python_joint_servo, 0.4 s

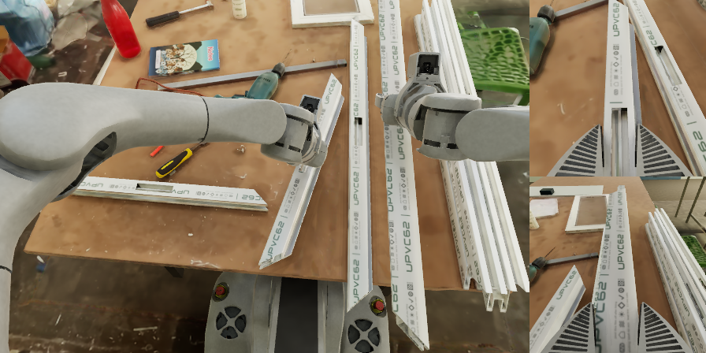R joints 36 -37 -146 -108 139 11 -38, 717 -187 207, 75 -1 -66, -2 -100 -1, 59. L joints -13 19 123 -84 -141 16 41, 650 -8 81, 49 -13 -86, -25 -97 0, 43. Camera 122 9 833, 51 10 -85, 10 -99 -6
right.servo_j([0.624, -0.638, -2.557, -1.883, 2.428, 0.200, -0.667])
right.gripper.move(0.059)
left.servo_j([-0.221, 0.334, 2.142, -1.472, -2.463, 0.277, 0.713])
left.gripper.move(0.043)

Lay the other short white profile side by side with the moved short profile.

right.gripper.move(0.018)
left.servo_j([-0.273, 0.417, 2.165, -1.563, -2.421, 0.311, 0.672])
left.gripper.move(0.000)
